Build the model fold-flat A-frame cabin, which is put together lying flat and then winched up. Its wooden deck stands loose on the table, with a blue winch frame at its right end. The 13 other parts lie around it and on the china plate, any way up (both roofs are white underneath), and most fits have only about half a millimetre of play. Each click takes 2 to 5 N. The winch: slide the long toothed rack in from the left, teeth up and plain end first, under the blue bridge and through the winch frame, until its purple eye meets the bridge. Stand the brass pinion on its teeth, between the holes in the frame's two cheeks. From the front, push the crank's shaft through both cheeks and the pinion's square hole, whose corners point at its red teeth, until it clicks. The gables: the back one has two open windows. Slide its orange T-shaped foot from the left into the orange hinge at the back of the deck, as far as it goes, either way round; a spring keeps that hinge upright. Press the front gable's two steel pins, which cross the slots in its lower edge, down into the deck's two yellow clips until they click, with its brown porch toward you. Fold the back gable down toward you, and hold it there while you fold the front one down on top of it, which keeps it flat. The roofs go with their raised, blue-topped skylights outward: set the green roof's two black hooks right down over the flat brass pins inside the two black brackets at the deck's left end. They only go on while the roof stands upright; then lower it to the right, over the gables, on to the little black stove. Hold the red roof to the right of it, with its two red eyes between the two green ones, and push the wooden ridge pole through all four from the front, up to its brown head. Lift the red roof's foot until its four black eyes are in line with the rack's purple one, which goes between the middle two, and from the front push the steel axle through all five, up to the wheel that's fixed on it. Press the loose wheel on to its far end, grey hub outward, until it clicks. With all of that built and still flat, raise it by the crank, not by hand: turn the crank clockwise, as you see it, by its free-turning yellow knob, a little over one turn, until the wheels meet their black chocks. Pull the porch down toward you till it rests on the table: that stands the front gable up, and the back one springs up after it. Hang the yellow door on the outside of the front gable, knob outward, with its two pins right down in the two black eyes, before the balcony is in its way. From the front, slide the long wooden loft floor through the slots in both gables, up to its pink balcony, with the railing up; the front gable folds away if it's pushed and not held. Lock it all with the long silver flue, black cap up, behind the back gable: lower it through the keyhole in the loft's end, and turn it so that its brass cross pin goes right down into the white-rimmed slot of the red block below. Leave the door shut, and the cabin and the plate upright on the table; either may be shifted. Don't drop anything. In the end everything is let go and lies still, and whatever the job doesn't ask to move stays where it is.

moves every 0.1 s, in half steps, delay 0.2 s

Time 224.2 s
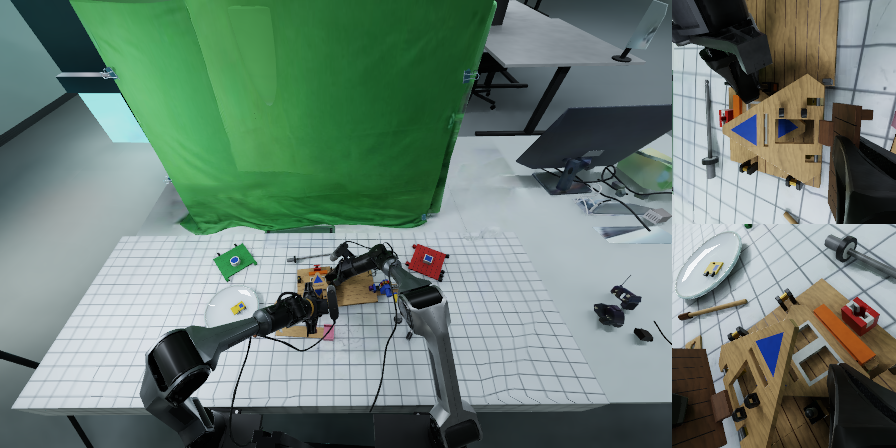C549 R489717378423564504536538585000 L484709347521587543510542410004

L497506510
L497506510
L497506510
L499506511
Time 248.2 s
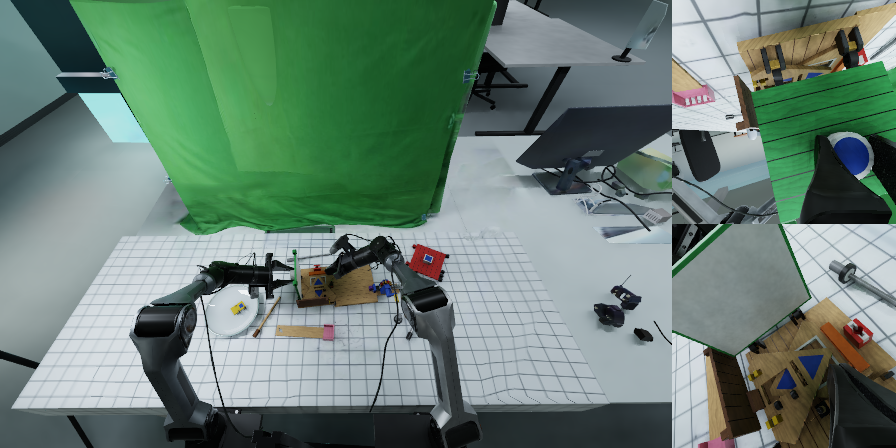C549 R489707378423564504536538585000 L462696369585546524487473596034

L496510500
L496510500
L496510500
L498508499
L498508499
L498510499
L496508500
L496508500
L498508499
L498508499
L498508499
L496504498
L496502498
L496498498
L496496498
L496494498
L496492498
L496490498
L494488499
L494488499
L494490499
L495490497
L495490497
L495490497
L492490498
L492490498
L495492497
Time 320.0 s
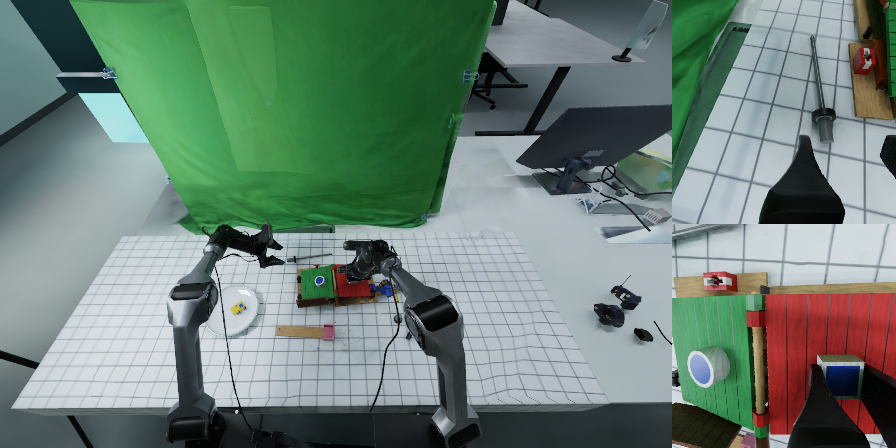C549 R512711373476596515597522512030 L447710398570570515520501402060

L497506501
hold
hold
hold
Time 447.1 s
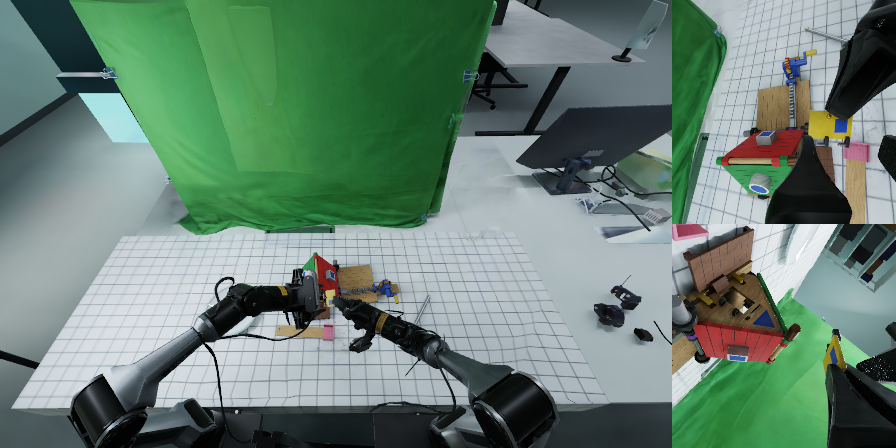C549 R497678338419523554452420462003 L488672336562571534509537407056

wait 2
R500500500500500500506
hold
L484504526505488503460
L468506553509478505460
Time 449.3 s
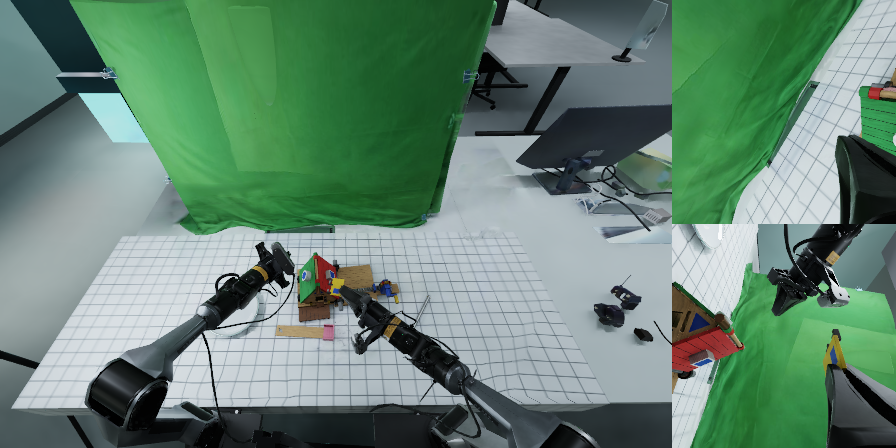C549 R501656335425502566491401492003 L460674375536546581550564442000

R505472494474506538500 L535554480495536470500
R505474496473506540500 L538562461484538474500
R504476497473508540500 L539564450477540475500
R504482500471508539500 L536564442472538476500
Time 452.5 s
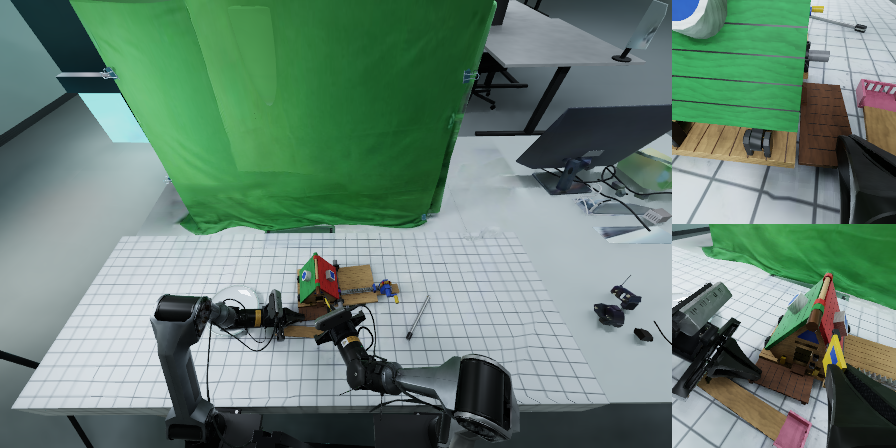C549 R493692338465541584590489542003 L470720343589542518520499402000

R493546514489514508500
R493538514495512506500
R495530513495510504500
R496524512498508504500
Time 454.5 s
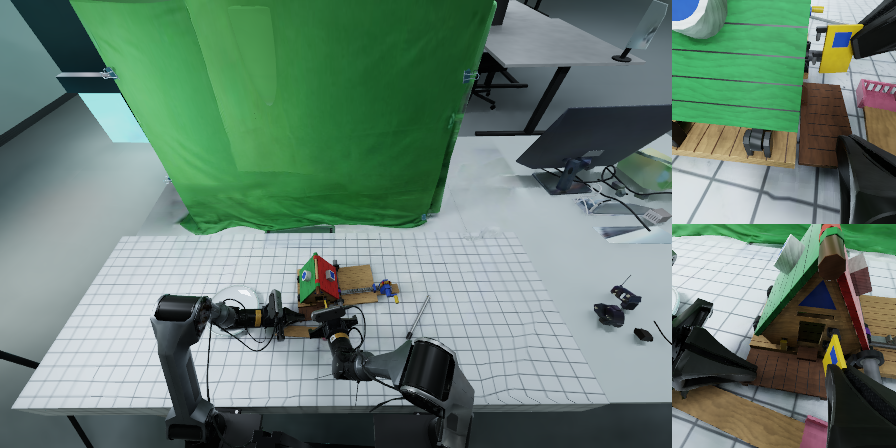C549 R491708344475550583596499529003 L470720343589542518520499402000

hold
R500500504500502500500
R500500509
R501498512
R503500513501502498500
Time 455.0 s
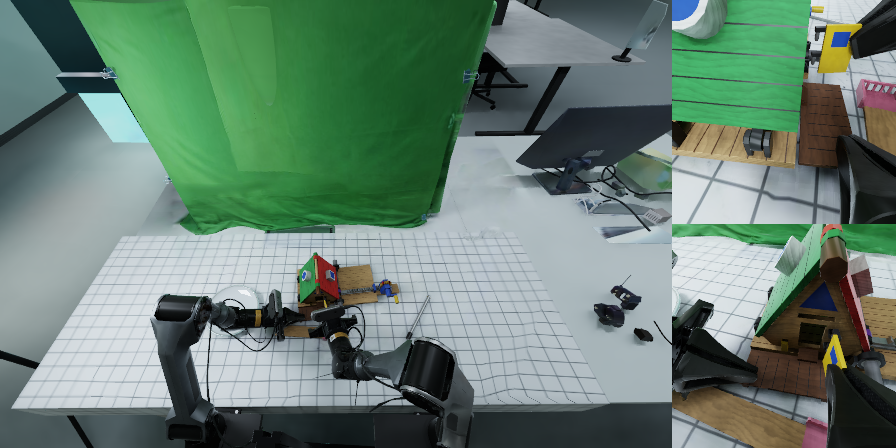C549 R490708345475550583596499529003 L470720343589542518520499402000

R501500507
hold
hold
hold
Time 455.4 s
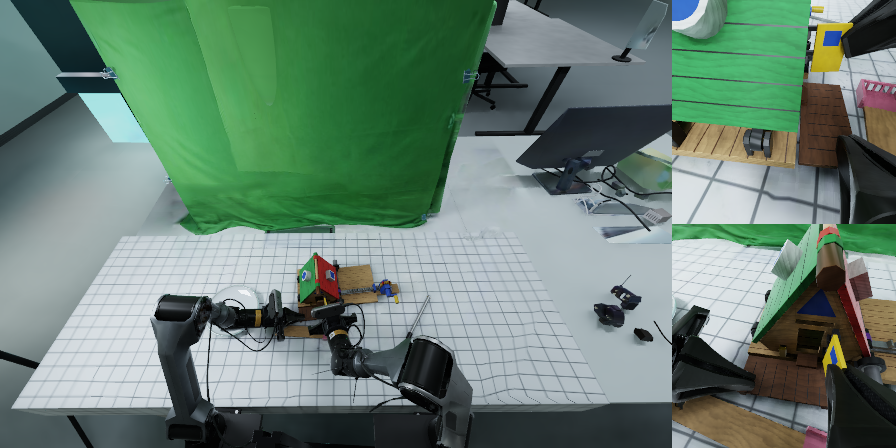C549 R490708346475550583596500528003 L470720343589542518520499402000

hold
R504500502
R503500504503502499500
hold
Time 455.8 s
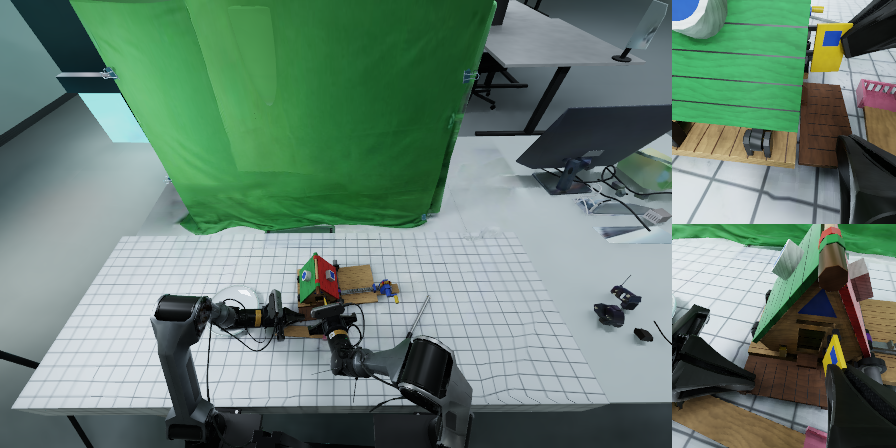C549 R490708346475550583596499529003 L470720343589542518520499402000

hold
R504498502
R502496501
hold
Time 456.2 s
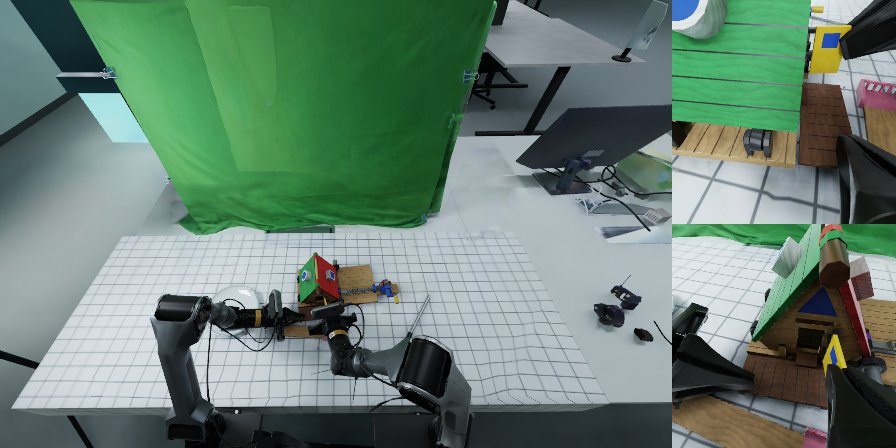C549 R490709346476550583596499528003 L470720343589542518520499402000

hold
hold
hold
hold
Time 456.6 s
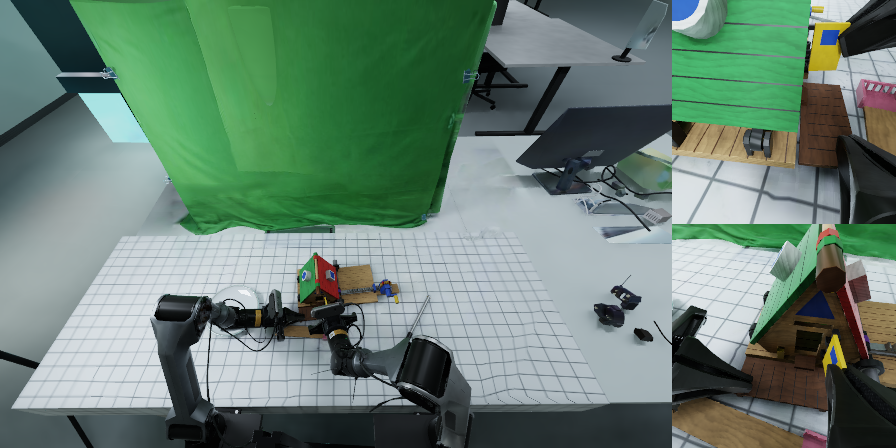C549 R491708347476549584596498528003 L470720343589542518520499402000

R499502497
R497504496
R499506497
R499506497
R499504497
R497506496
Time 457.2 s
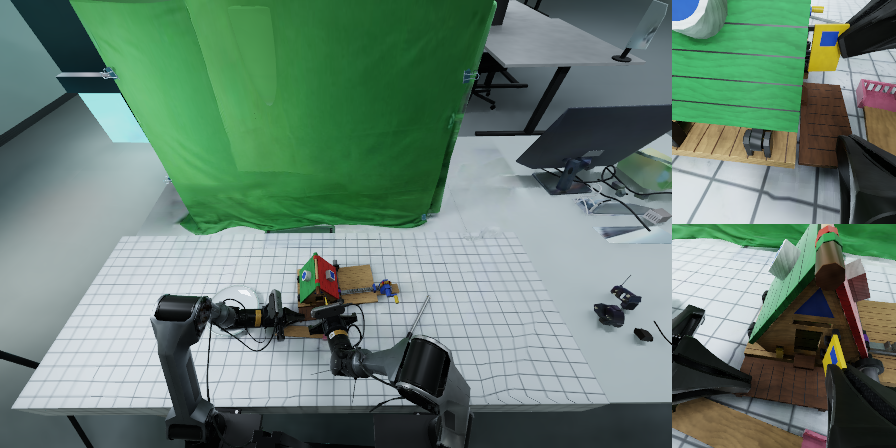C549 R491709347477549584596498527003 L470720343589542518520499402000

R497508496
R497508496
R497508496
R497508496
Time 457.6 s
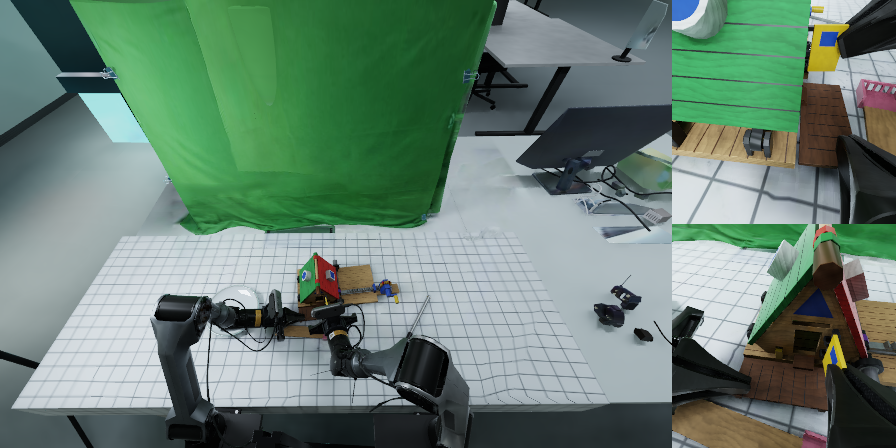C549 R491709347477548585596499526003 L470720343589542518520499402000

R498508495
R498508495
R497508496
R497508496
R498506495
R498506495
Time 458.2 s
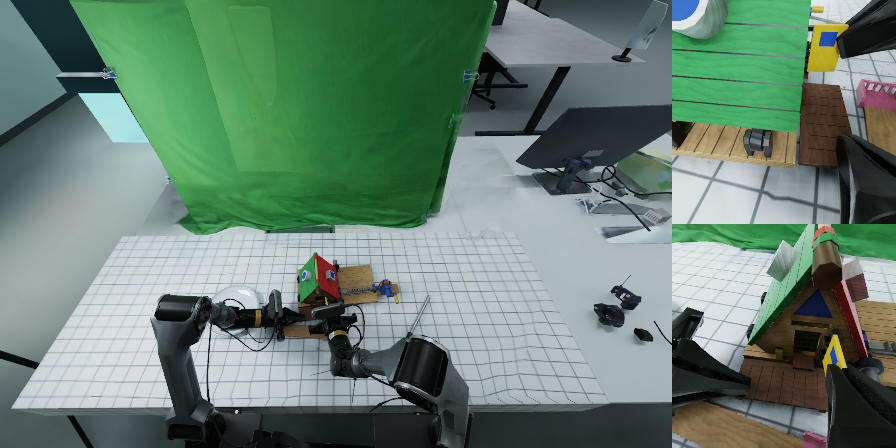C549 R491709347477548585596499526003 L470720343589542518520499402000

R497506496
R499506497
R500506496
R502506496
hold
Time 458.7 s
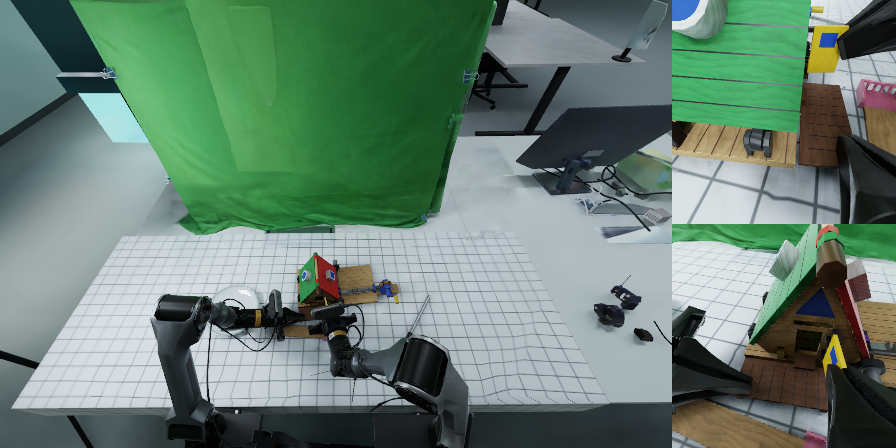C549 R490709347477548585596498527003 L470720343589542518520499402000

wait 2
R502502501
R502504501
R502506501
R502508501
R502510501
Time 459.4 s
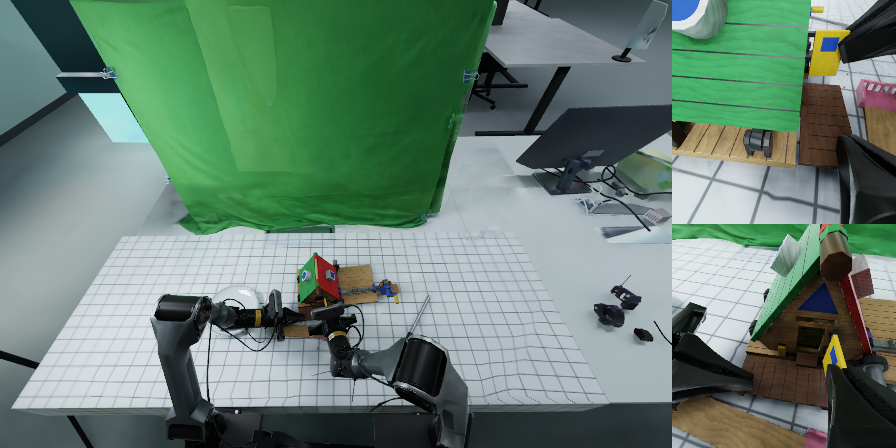C549 R490710347477549584596499527003 L470720343589542518520499402000

R502508501
R502504501
hold
hold
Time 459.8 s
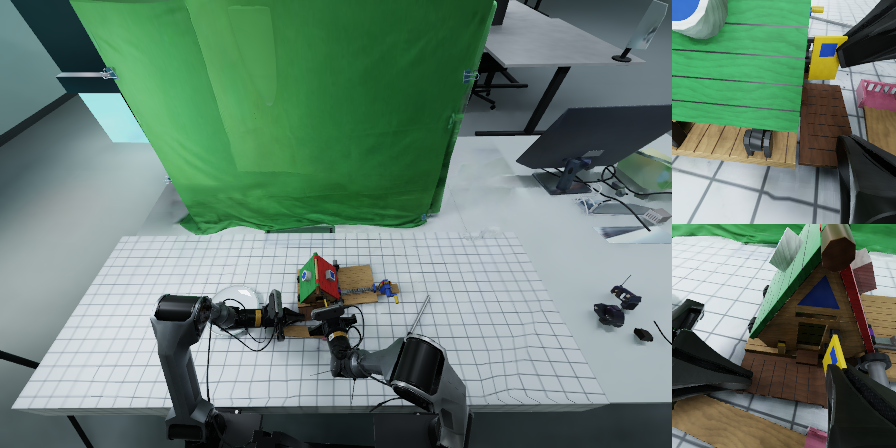C549 R490711347476549584596499527003 L470720343589542518520499402000

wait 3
R502502501500500500514
R502502501500500500509
hold
R495490502
R494488503
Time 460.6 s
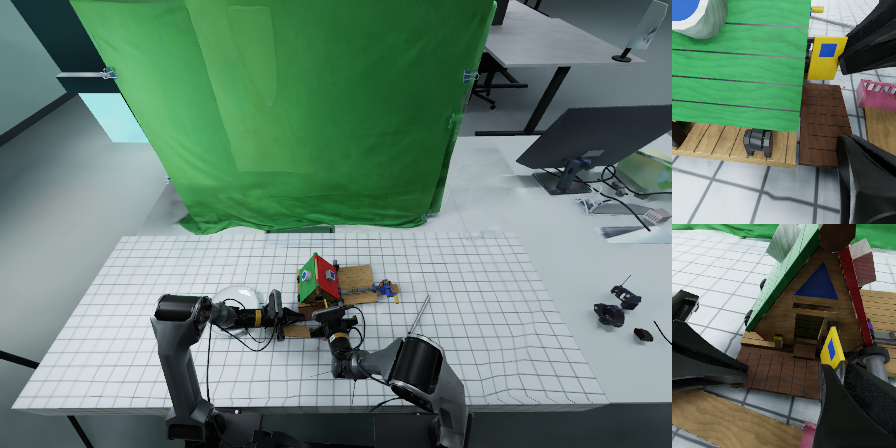C549 R491713346477550584596498527013 L470720343589542518520499402000

R494490503
R495490502
R495490502
R496492503
R496492503
R496494503
R499496502
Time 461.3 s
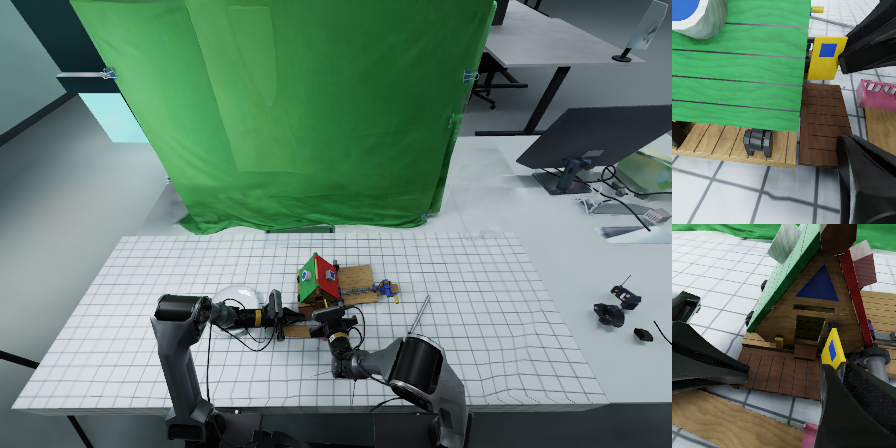C549 R491712346477550584596498528012 L470720343589542518520499402000

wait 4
R501498494
R504494488
R506494485
R511496483
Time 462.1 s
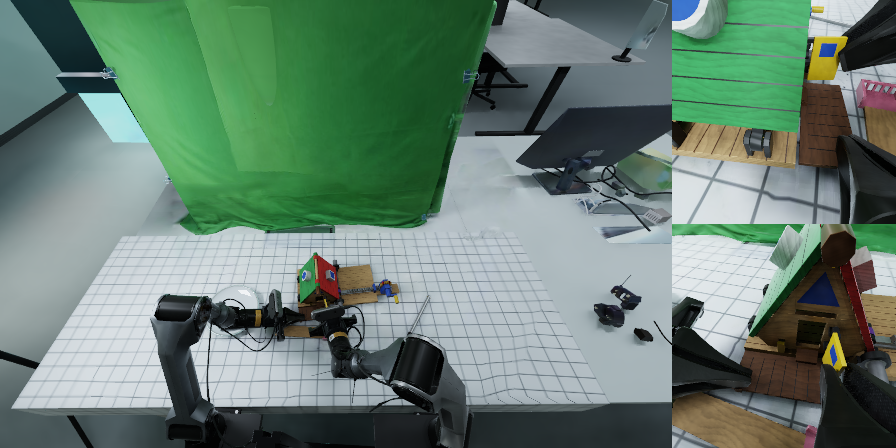C549 R490711346476549584596499528012 L470720343589542518520499402000

R514498482
R515498483
R513500489
R513502493
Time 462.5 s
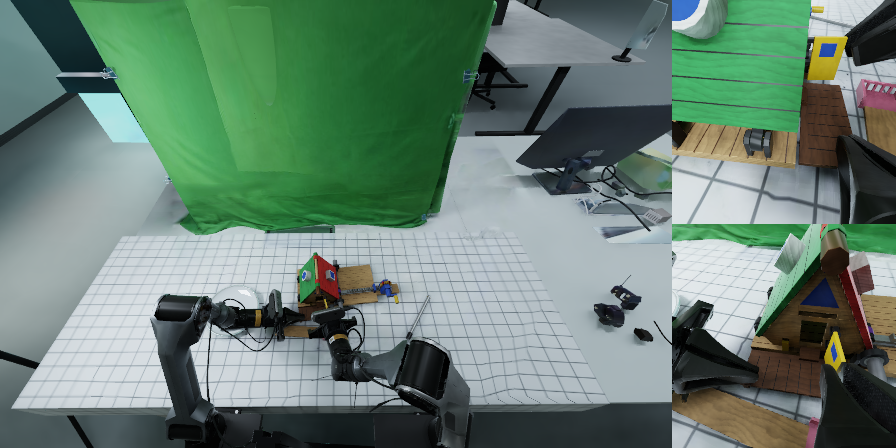C549 R490709344475549584596501528012 L470720343589542518520499402000

R513504497
R513504497
R512504499
R512504499
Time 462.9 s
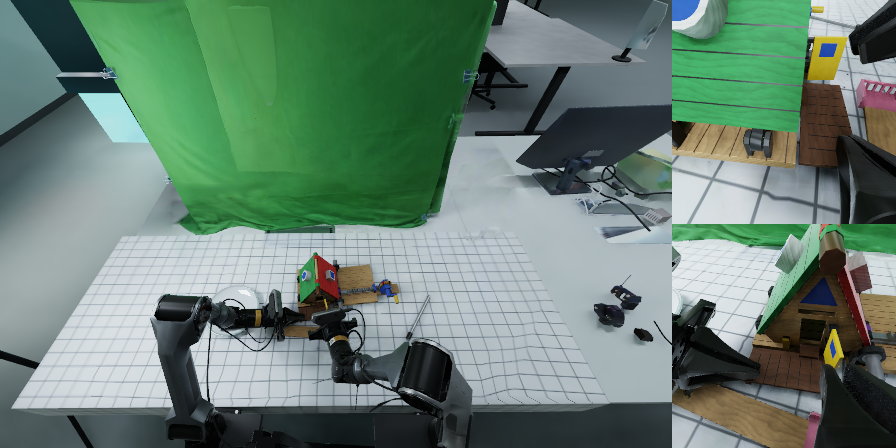C549 R490709343475549584596501528012 L470720343589542518520499402000

R510504498
R505502498
hold
hold
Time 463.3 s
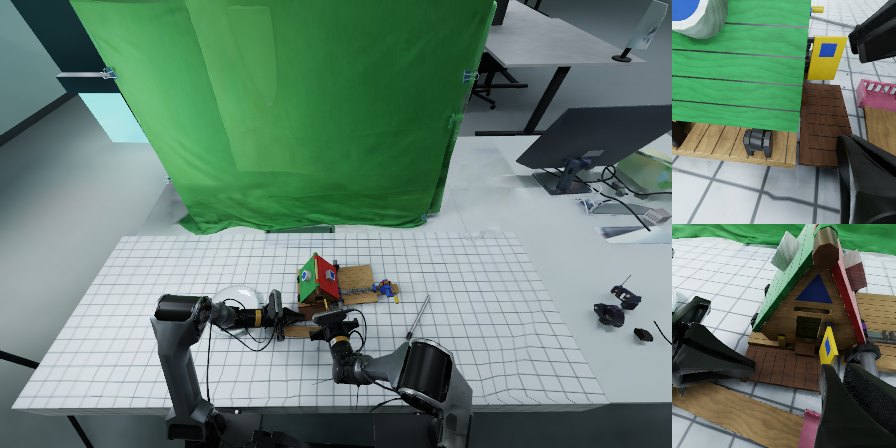C549 R492709343476549584596499528012 L470720343589542518520499402000

hold
R508488488505486491488
R517474475509474482488
R521472477511468474500
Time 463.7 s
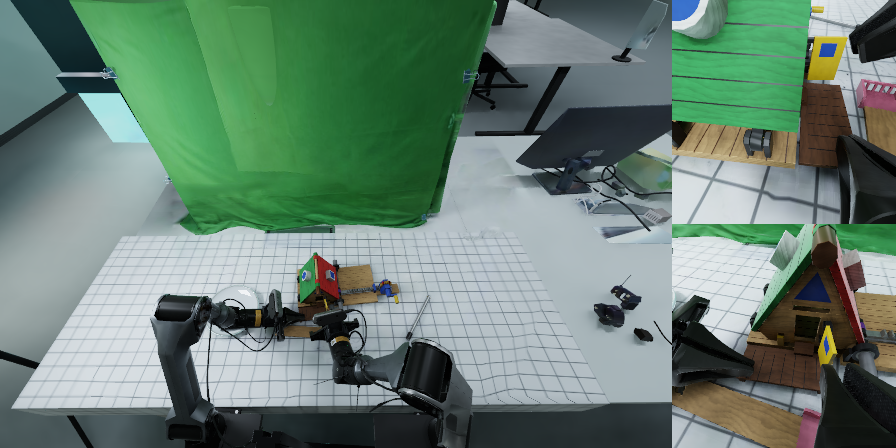C549 R492709342476549584596498528006 L470720343589542518520499402000

R519476485513466471500
R513490497512464468500
R512502506510464467500
R504514518510464467500
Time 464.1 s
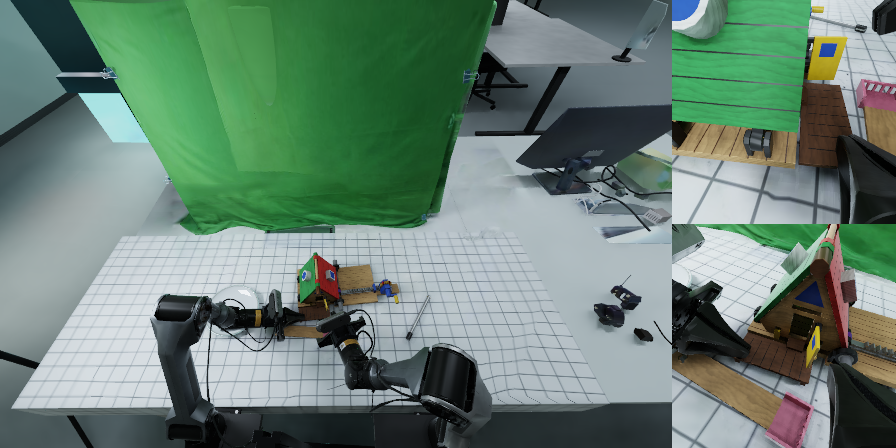C549 R496704339469547583589484542000 L470720343589542518520499402000

R497520528510466467500
R491528536509470469500
R486538540507472470500
R479534536502480479500
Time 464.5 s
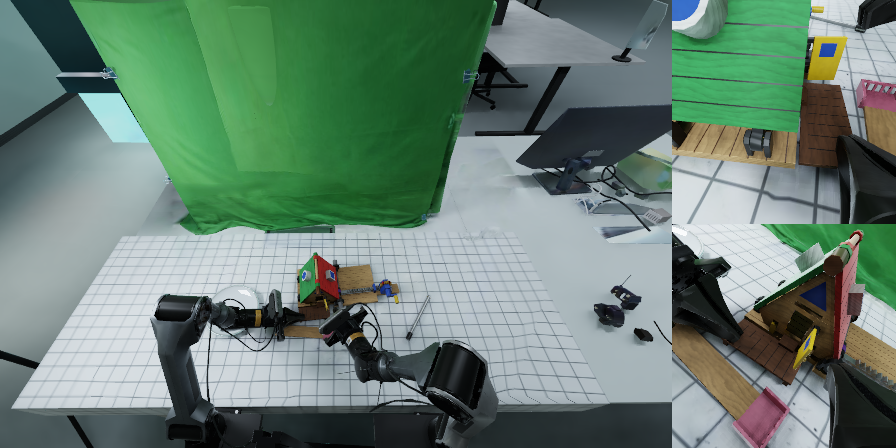C549 R498705343463546580576465555000 L470720343589542518520499402000

R474528529499488488500
R474520516498494495500
R474514507
R472510501
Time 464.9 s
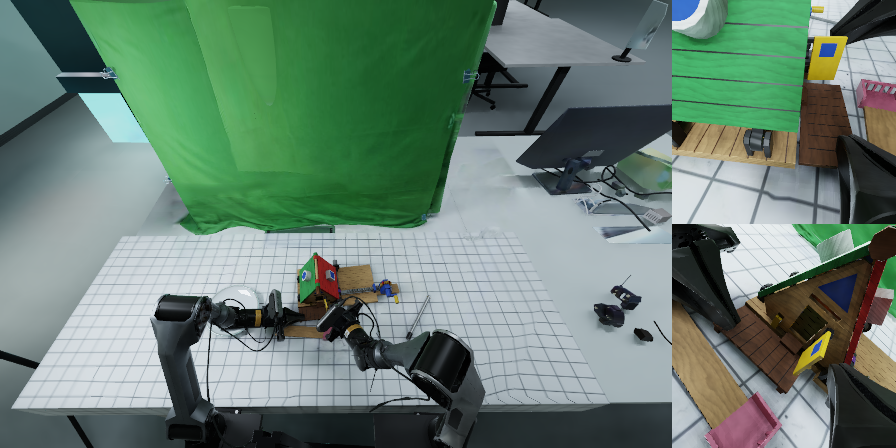C549 R495709348460549578566456561000 L470720343589542518520499402000

R473508500
R473508500
R472508501
R473510504
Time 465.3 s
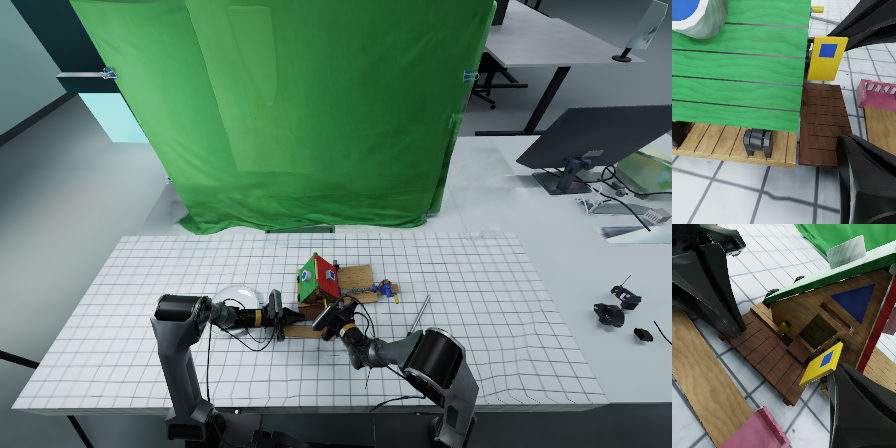C549 R492710349460548578565455561000 L470720343589542518520499402000

R473510504
R474512507
R474512507
R477510510
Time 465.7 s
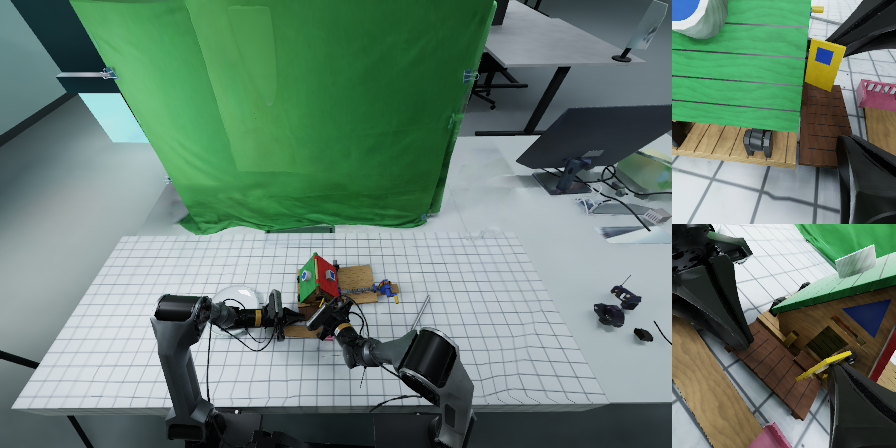C549 R488710350460548578565455561000 L470720343589542518520499402000

R480510512
R483508511
R486508511
R487508511
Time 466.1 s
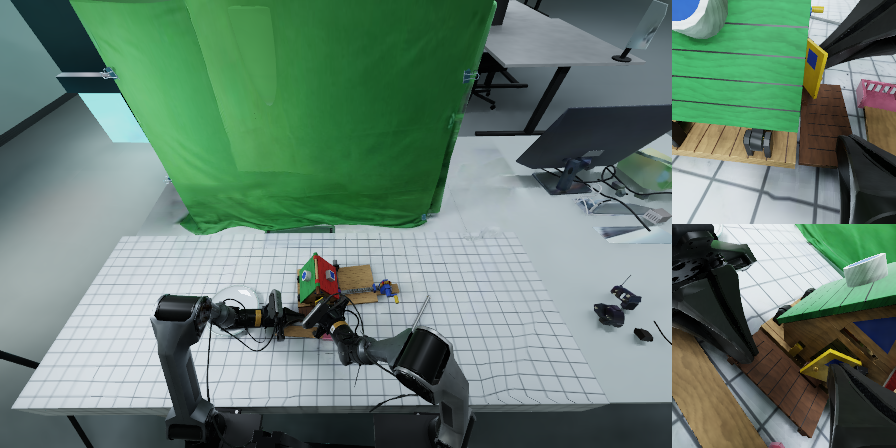C549 R485710351460548578565455561000 L470720343589542518520499402000

R490508511
R492508512
R495508509
R498508508
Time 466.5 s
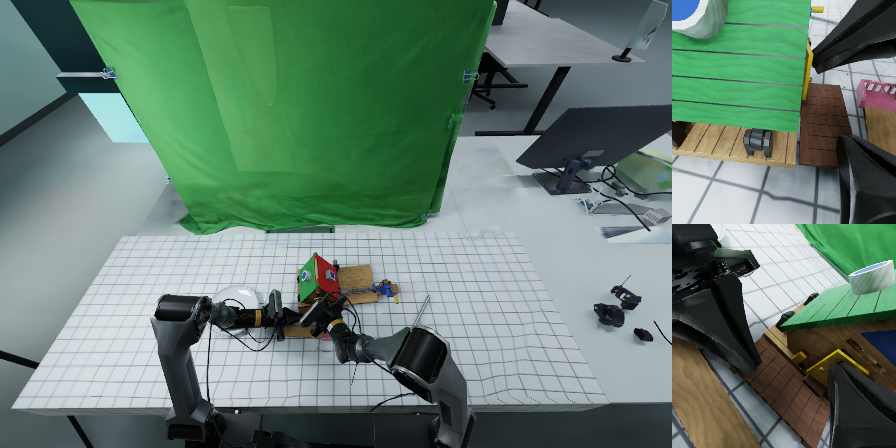C549 R483710352459548577564455562000 L470720343589542518520499402000

R497508505
R497508505
R497508505
R497508505
R498506504
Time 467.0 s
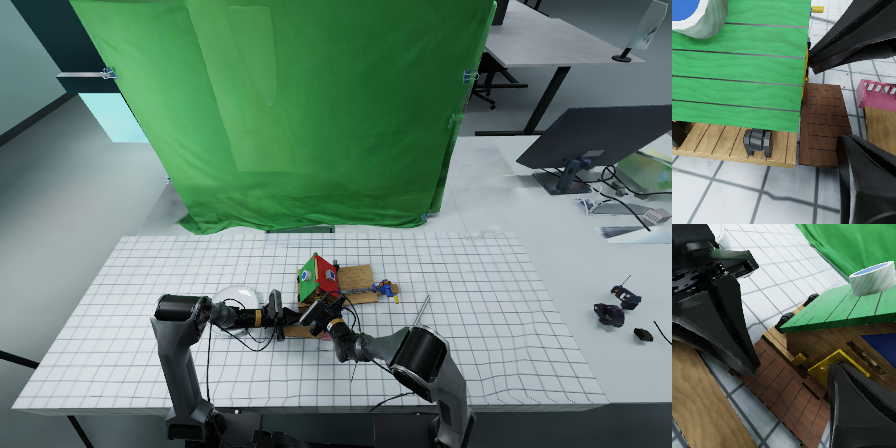C549 R483710353459549577564455562000 L470720343589542518520499402000

hold
hold
hold
hold
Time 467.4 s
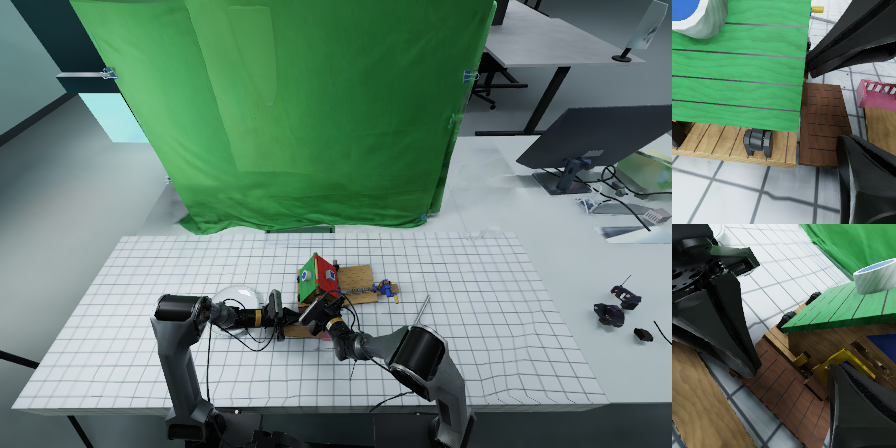C549 R483711353459550577564456563000 L470720343589542518520499402000

hold
R502500496
R503500495499502502500
R504500488
R502500483
R506500467
R506498454498498499500
R502494447490490497540
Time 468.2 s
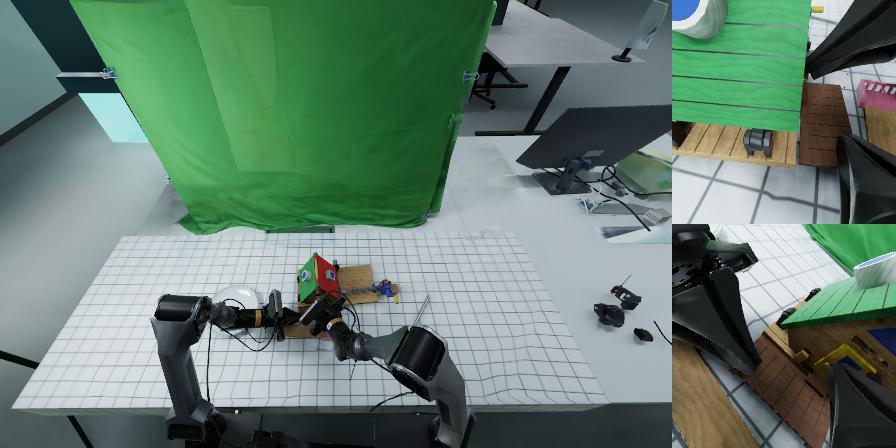C549 R483712352460551576565457562000 L470720343589542518520499402000

R500494448482482495540
R494496450473474491540
R491498448468468488540
R493496456467464485530
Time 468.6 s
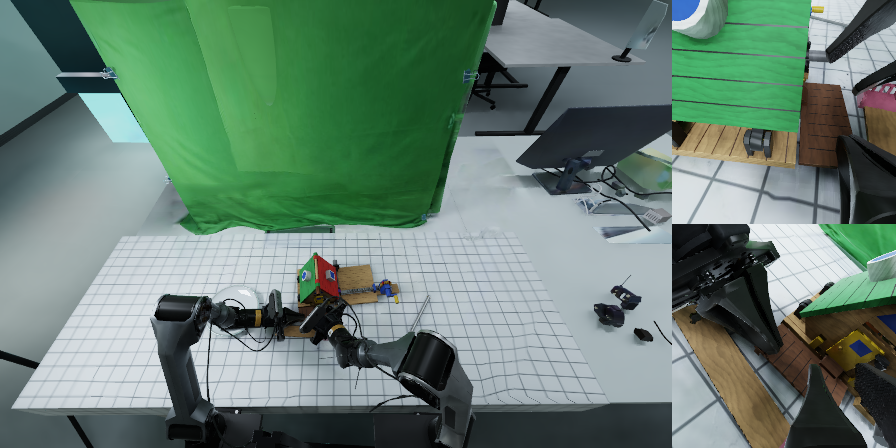C549 R483711345457556571562461568039 L470720343589542518520499402000

R492490462469462486513
R502486470470462484500
R510486472471462483500
R524488476473464479500
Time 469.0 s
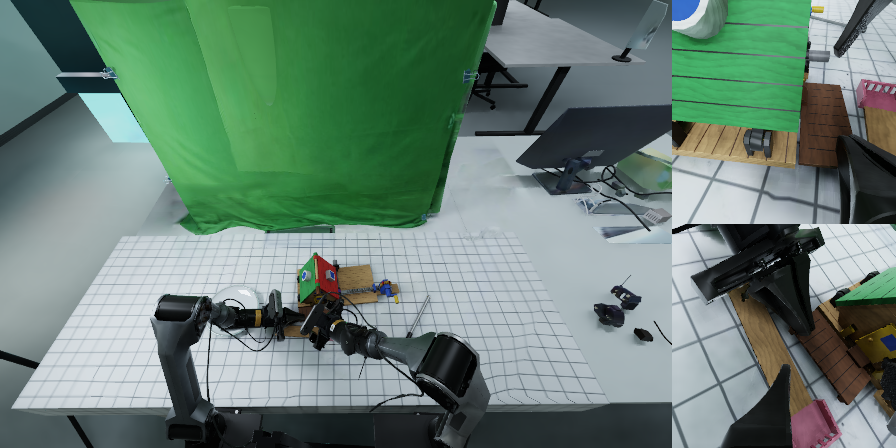C549 R482712339451572549546473585075 L470720343589542518520499402000

R533492479474464476500
R542498479475466474500
R544502480477470475500
R540504483481476479500
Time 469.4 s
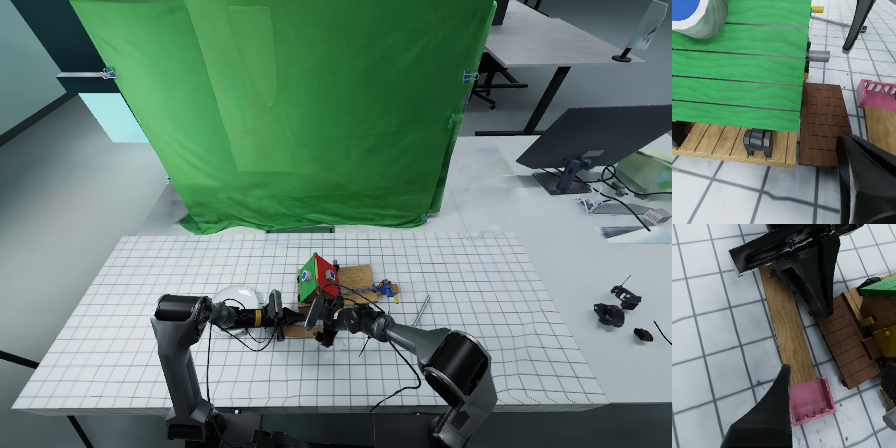C549 R486710336452584527527485595075 L470720343589542518520499402000

R533506483486482484500
R528510485488484485500
R523510487490486488500
R522510489490488488500
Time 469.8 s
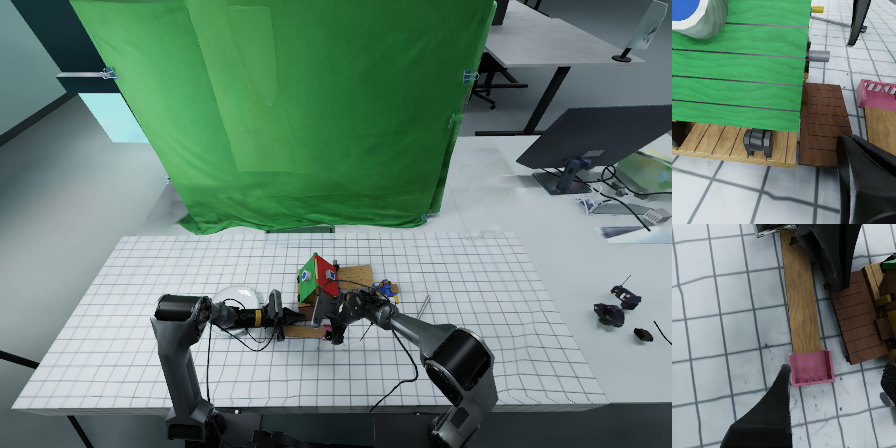C549 R492710334458590512514493599075 L470720343589542518520499402000

R520510488492490489500
R520510488492490489500
R519508490491490491500
R514506491495492493500
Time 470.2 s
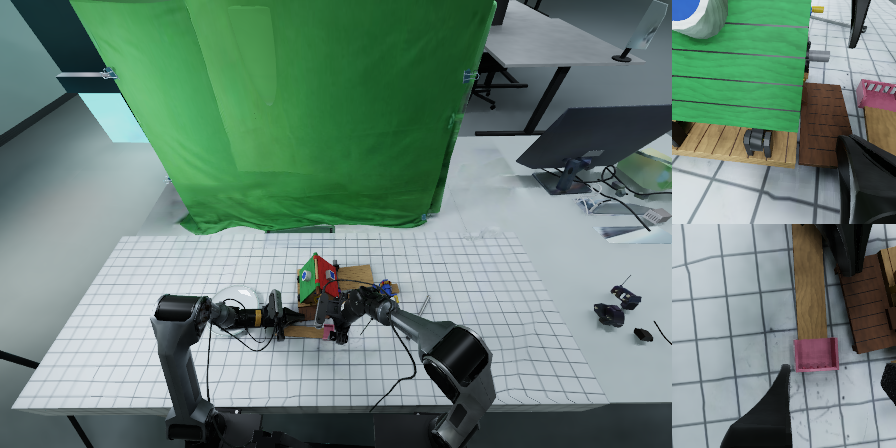C549 R495711333462592507509497600075 L470720343589542518520499402000

R508504493497494496500
R505504496
R505502496
R505502496
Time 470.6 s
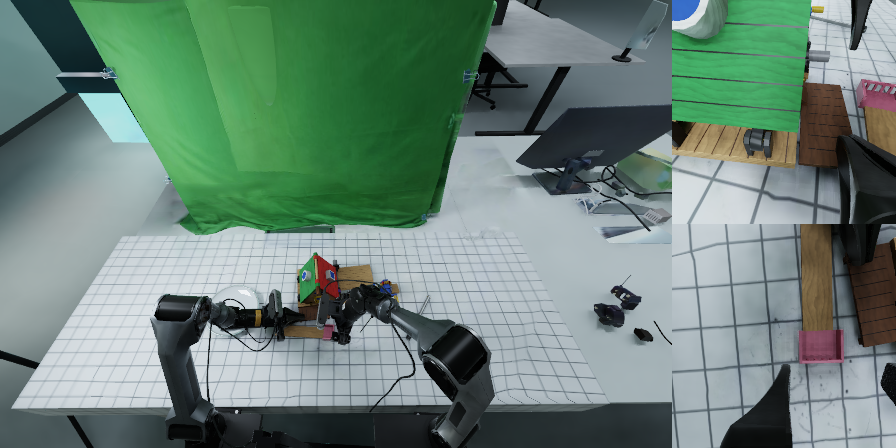C549 R496712332464593503507499600075 L470720343589542518520499402000

R503502495
R503502495
R502502496
hold
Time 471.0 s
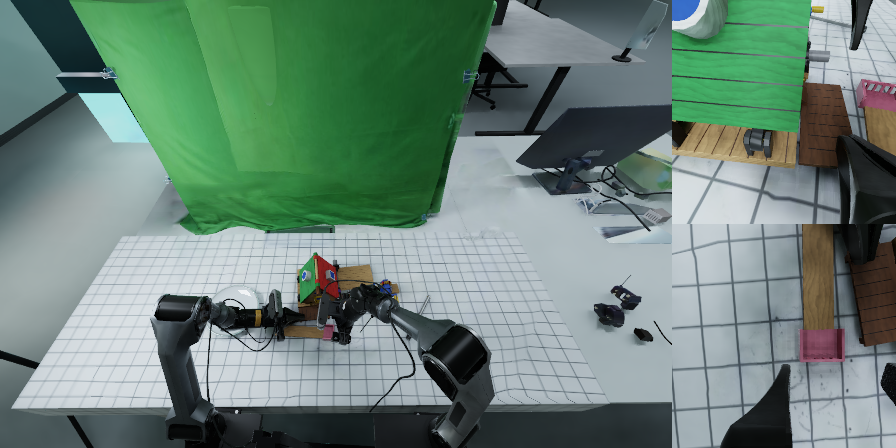C549 R496712332465593503506499600075 L470720343589542518520499402000

hold
R495518497500500500487
R488532496498498499487
R487540495498500499493
R486532497
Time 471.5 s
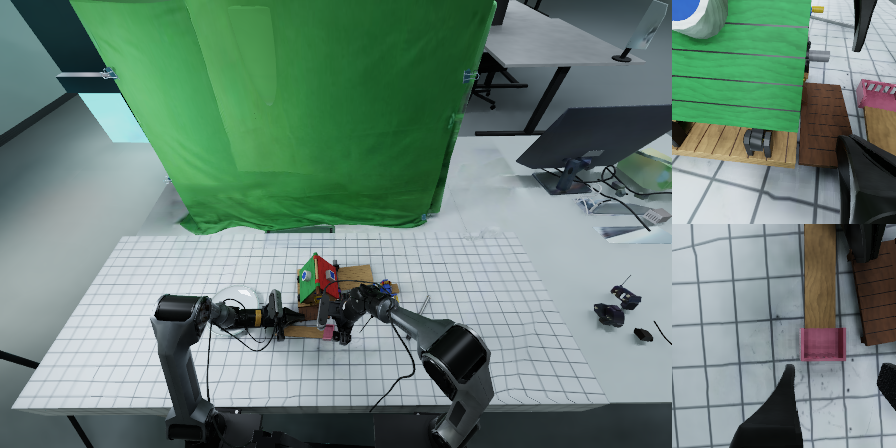C549 R497713332465594502505500600066 L470720343589542518520499402000

R485524499
R487520500
R488520501
R491518500
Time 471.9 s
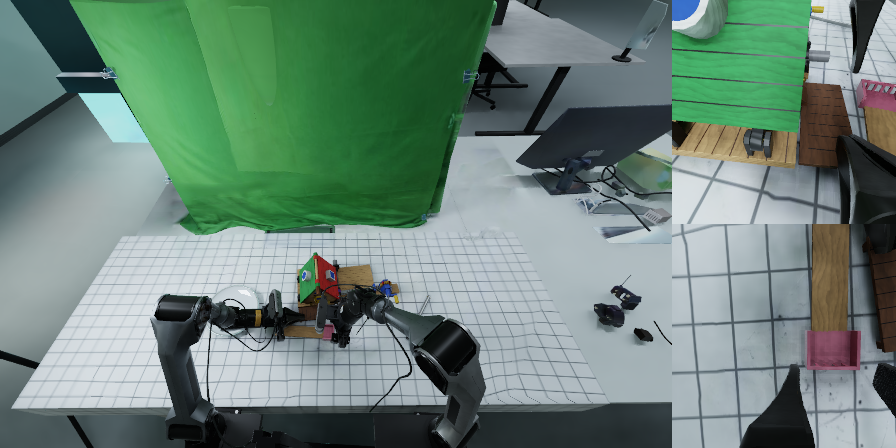C549 R495718331467594501504501600062 L470720343589542518520499402000

R489518499
R489518499
R488518501
R491514500
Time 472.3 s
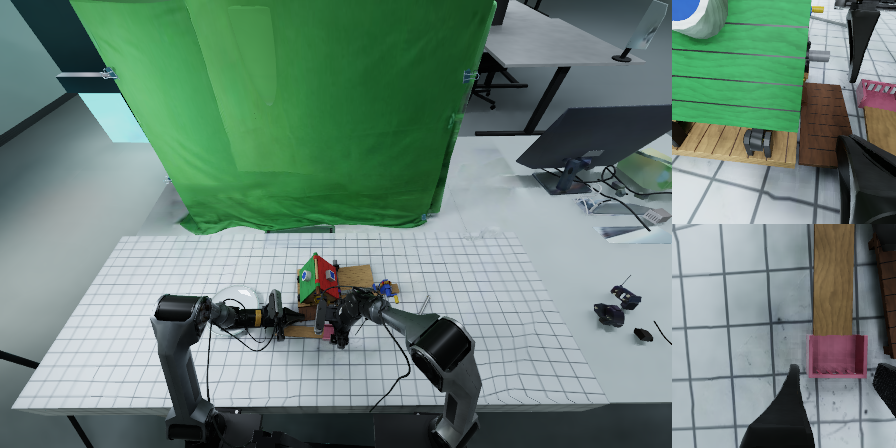C549 R495721331466594501504501600062 L470720343589542518520499402000

R493508501
R494504499
R494504499
R494502499
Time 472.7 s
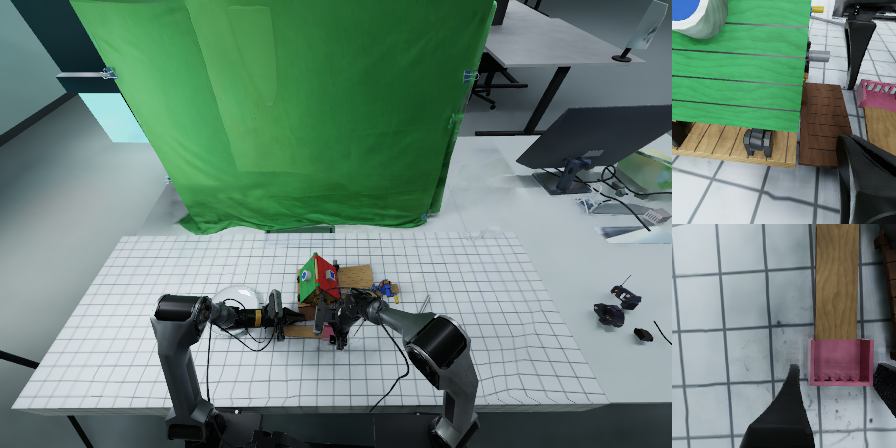C549 R494722331466594501504501600062 L470720343589542518520499402000

R496502500
hold
hold
hold
hold
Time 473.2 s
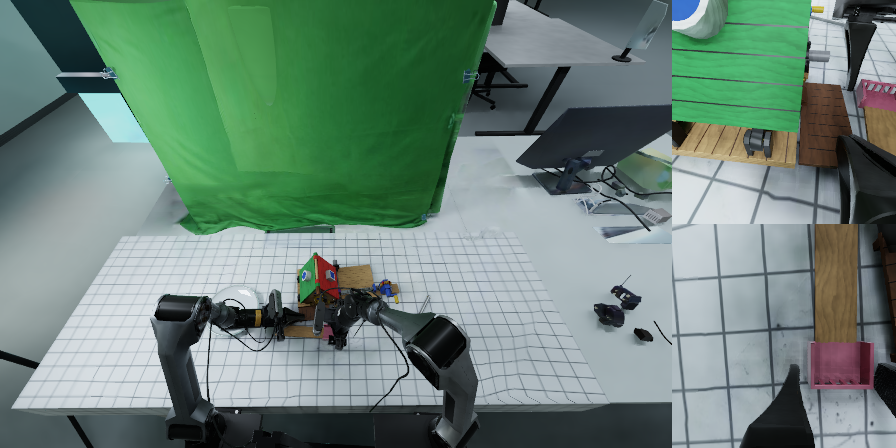C549 R493723331466594501505500600062 L470720343589542518520499402000

hold
R500500500500498500460
R500500500500498500460
R500500500500500500460
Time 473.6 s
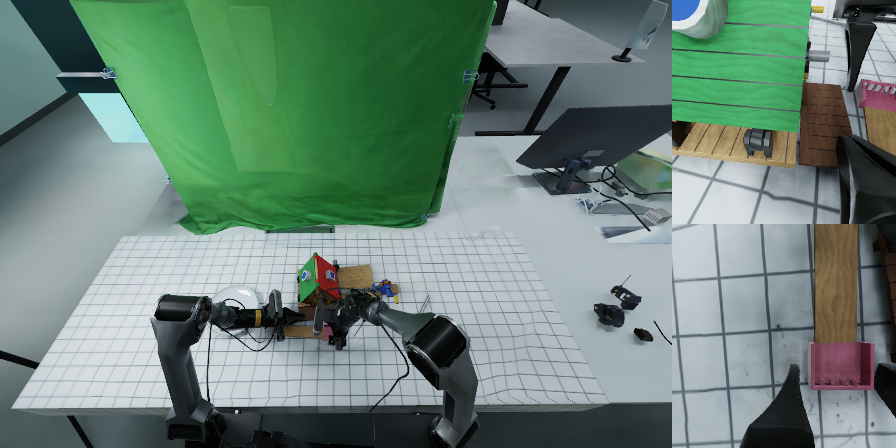C549 R493723331466594501505500600054 L470720343589542518520499402000

R500500500500500500460
R500500500500500500460
R500500500500500500460
hold
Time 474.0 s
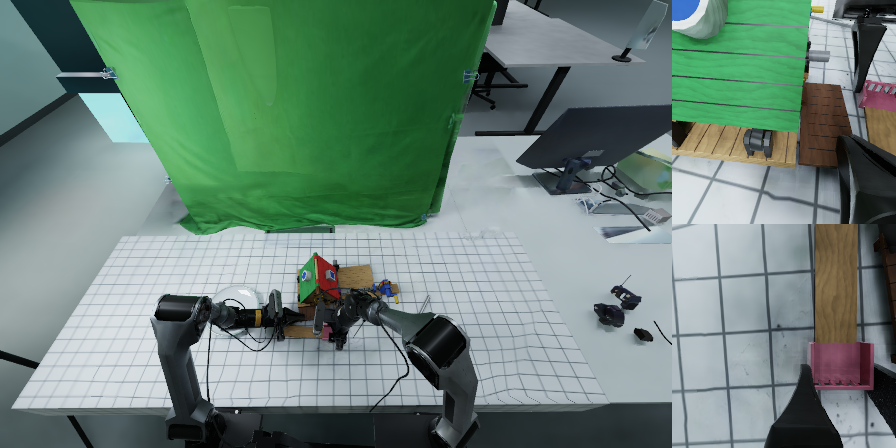C549 R493723331466594501505500600046 L470720343589542518520499402000

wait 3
R506496492500502500490
R510492485500506500490
R519492472500510500490
R525492464500514500490
R530492459500518500490
R529492461502520501490
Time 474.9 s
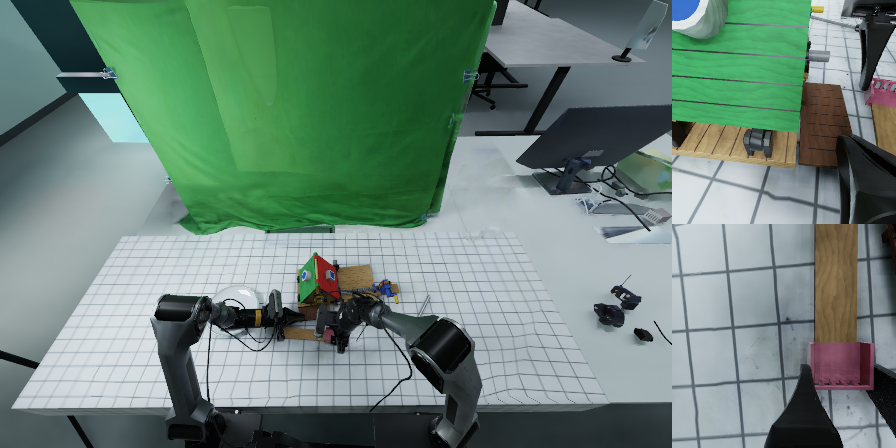C549 R495723328466594502508501600046 L470720343589542518520499402000

R529492461501524503490
R530490464501526503490
R529490465502530501490
R529488465504532502490
